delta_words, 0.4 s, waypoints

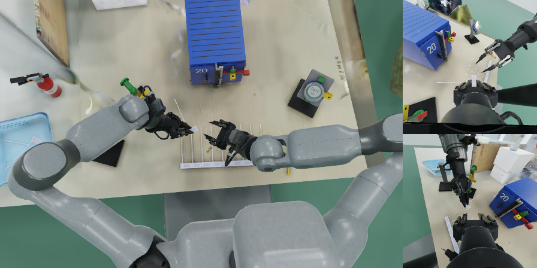R 20 1320 290, -54 75 39, 43 -15 89, 44. L -42 1338 289, 60 80 1, 38 -28 -88, 19. Camera 1492, 0 98 20, 100 0 0

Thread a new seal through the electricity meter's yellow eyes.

R right 15 up 43 away 32 tipaway 5 cw 7 tipright 1 open 7 L right 24 up 23 away 34 tipnear 3 ccw 6 tipright 4 close 19
